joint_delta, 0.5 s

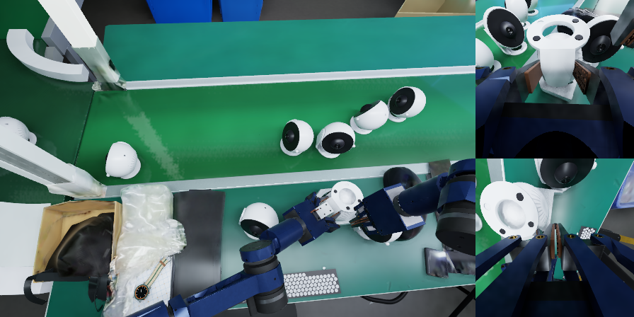R joints -2 38 -98 -81 -74 -47, 451 -310 166, -2 2 -100, -97 -26 1, 2. L joints 10 115 -31 -70 18 -22, 500 -268 119, 35 -70 -63, -89 -46 1, 44. Camera 367 1 780, 40 -2 -92, -3 -100 1

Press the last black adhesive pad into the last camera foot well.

R507525579526486444498 L500500500500500500495
